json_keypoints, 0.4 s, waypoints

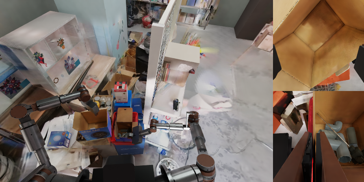R 360 -14 218, 7 71 -70, 100 -7 3, 3. L 469 255 535, 1 0 -100, -63 -78 0, 72. Camera -72 -57 1453, 62 -4 -78, -6 -100 0
{"right": {"points": [352.0, -99.1, 302.2, 349.0, -12.8, 218.0, 372.0, -14.5, 218.6]}, "left": {"points": [468.0, 255.0, 654.8, 439.8, 219.3, 534.6, 497.8, 290.7, 535.0]}}

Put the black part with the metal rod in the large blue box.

{"right": {"points": [352.2, -98.2, 362.5, 351.9, -12.0, 278.5, 371.8, -13.4, 279.3]}, "left": {"points": [465.5, 243.2, 655.1, 437.3, 207.6, 534.9, 495.7, 278.7, 535.4]}}
